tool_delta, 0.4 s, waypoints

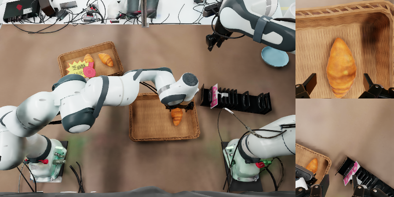R 321 695 610, 0 100 0, 89 0 46, 45. L 176 1011 406, -1 100 0, 100 1 -3, 88. Camera 1075, 0 90 43, 100 0 0

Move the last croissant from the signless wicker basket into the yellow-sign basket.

R500500500500500500501 L501501544500500500501
